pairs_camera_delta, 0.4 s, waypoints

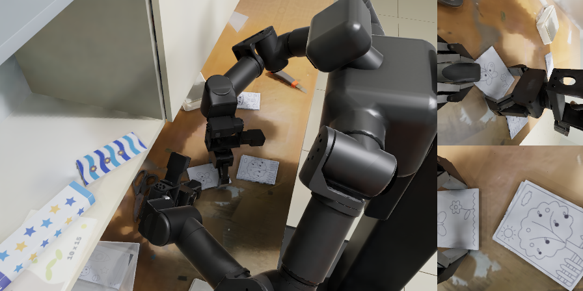R -5 93 1210, -11 69 71, 29 71 -64, 92. L -79 127 1134, 36 -8 93, 88 35 -31, 33. Camera 962, 0 -67 -74

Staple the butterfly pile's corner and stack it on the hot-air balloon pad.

R: position x=+0 y=+0 z=+0 rotation rx=+0.0 ry=-0.1 rz=-0.1 grip=-11 | L: position x=-1 y=-6 z=-9 rotation rx=+4.4 ry=+1.6 rz=-1.4 grip=-23
